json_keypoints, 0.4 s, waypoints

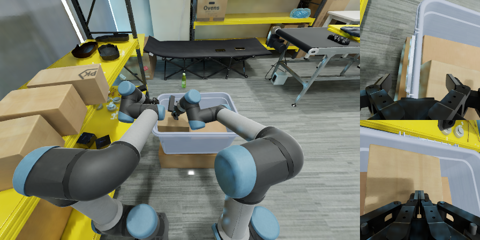R 582 146 573, 43 40 -81, 90 -8 43, 1. L 606 292 605, 48 -22 -85, 10 -95 30, 85. Camera -120 77 1240, 69 3 -72, 2 -100 -2
{"right": {"points": [530.7, 97.1, 670.0, 572.5, 146.6, 568.5, 591.6, 144.8, 577.6]}, "left": {"points": [548.4, 318.3, 706.5, 611.7, 242.6, 620.4, 600.7, 342.0, 588.8]}}

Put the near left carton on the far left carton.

{"right": {"points": [529.3, 97.7, 646.8, 571.5, 146.2, 545.0, 589.5, 144.5, 553.6]}, "left": {"points": [548.2, 318.3, 706.3, 611.6, 242.6, 620.2, 600.5, 342.1, 588.6]}}
